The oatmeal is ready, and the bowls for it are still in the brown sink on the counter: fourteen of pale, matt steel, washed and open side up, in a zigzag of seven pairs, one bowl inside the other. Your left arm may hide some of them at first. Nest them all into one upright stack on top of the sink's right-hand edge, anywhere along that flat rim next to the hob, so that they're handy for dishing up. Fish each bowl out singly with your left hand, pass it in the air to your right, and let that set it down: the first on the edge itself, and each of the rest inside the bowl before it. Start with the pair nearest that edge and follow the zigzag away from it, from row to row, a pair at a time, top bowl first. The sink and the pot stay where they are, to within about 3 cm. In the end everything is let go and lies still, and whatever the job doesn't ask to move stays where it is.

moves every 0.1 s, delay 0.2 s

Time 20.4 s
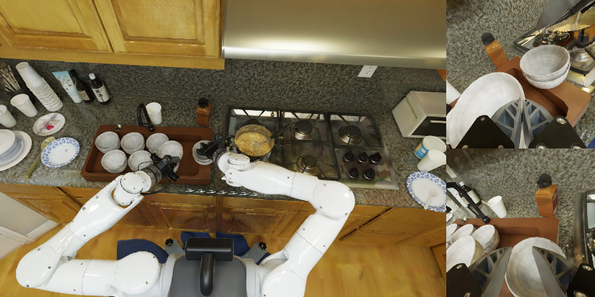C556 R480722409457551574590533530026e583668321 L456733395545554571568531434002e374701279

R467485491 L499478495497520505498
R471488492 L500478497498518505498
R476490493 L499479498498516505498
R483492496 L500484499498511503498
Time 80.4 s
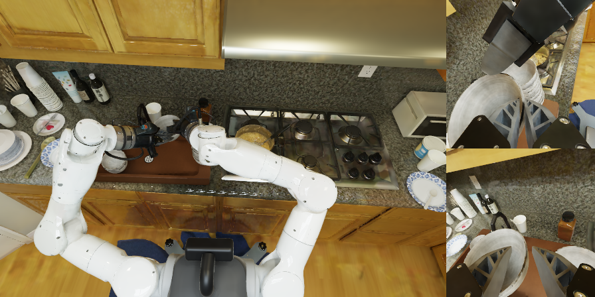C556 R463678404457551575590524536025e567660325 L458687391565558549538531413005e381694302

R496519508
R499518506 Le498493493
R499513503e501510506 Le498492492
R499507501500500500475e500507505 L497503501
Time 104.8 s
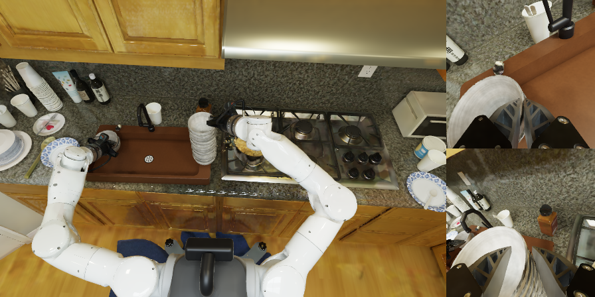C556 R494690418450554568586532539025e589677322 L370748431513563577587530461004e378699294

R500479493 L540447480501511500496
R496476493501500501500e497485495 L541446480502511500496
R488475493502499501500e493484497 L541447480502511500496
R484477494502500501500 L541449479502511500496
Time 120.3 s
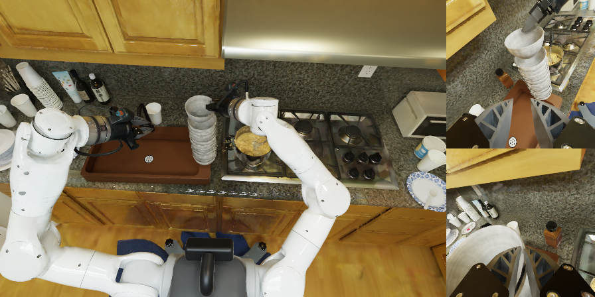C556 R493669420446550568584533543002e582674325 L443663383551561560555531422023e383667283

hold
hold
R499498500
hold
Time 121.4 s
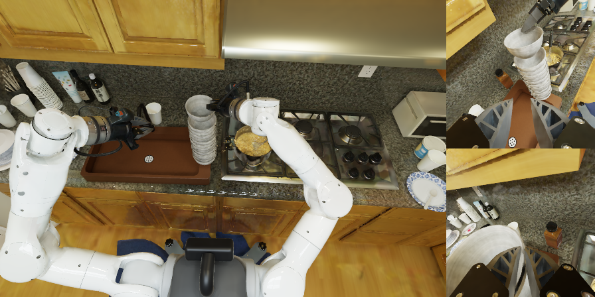C556 R492671420446550567584533543002e583673324 L443662383551561560555531422023e383667282

R500525502498499498499e504501498
R500522501498499498499e504499497
R502515501
R501509500
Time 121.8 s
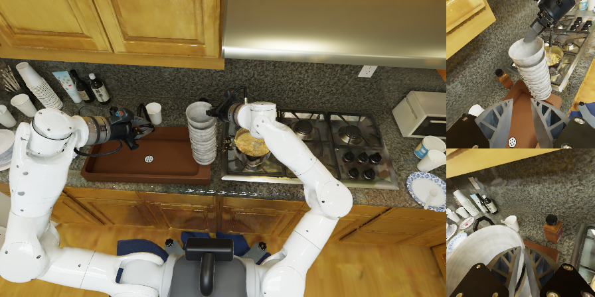C556 R492679420446553565584532543002e584675324 L443662383551561560555531422023e383667282

R501505500500500500525
R501503500500500500525
R501502500500500500517
R500502500
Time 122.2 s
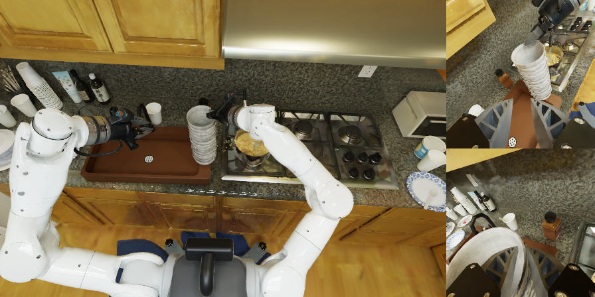C556 R492682420446553565584532543023e585675324 L443662383551561560555531422023e383667282

R501502500
hold
hold
R502494497
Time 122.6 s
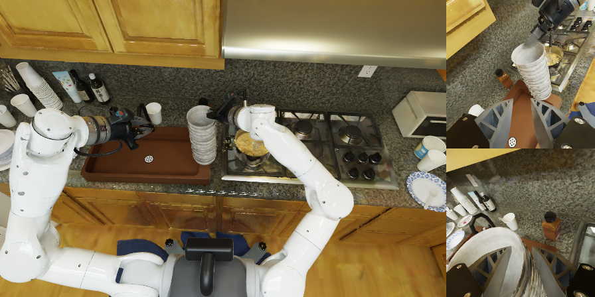C556 R492682420446554565584532543025e585675323 L443662383551561560555531422023e383667282

R505486494
R511475486
R517469480e510482482
R520472471e517483475
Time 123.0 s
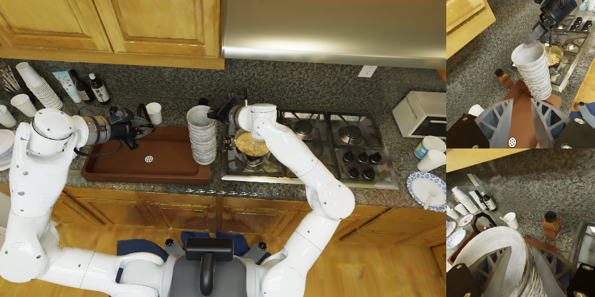C556 R494678417446554565584532543025e587673321 L443662383551561560555531422023e383667282

R524480465
R520488472
R513491481
R505496490
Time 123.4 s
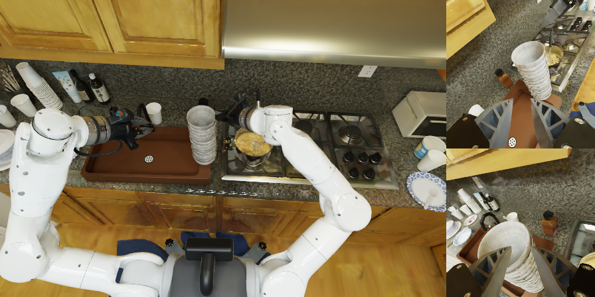C556 R502669405446553565584532543025e592669313 L443662383551561560555531422023e383667282

R502498497
hold
hold
hold
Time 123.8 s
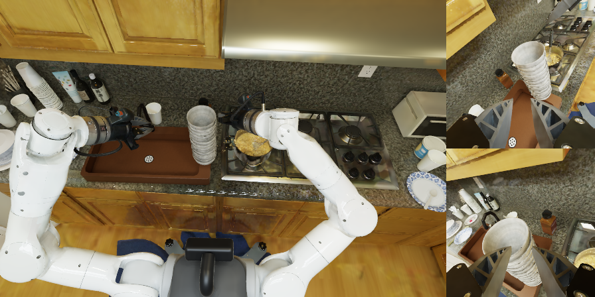C556 R503668403446553565584532543025e595669311 L443662383551561560555531422023e383667282

hold
hold
hold
hold
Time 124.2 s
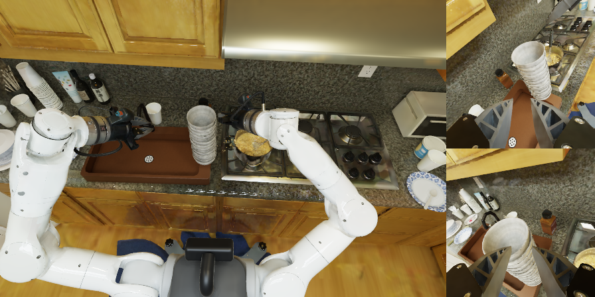C556 R503668403446554565584532543025e595669311 L443662383551561560555531422023e383667282

hold
hold
hold
hold
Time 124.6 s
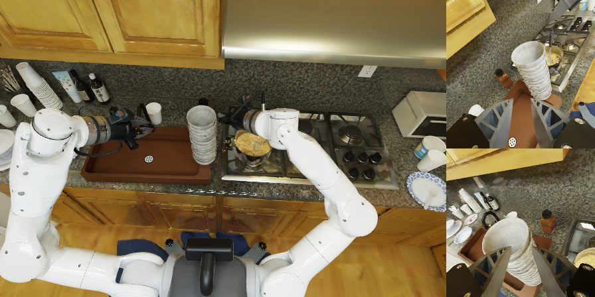C556 R503668403446554565584532543025e595669311 L443662383551561560555531422023e383667282

hold
hold
hold
hold
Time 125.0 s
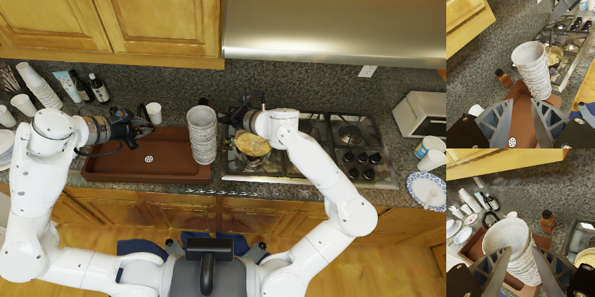C556 R503668403446554565584532543025e595669311 L443662383551561560555531422023e383667282

done
